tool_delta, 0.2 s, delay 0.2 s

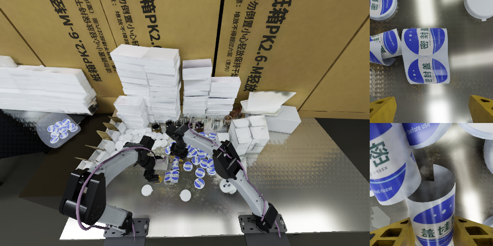R -73 798 429, -23 97 -8, 93 19 -33, 32. L -150 753 318, 44 89 -6, -8 -3 -100, 68. Camera 826, -2 75 66, 100 3 0

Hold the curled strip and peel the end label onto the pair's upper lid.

R500500500500500500494 L504495498501502500499
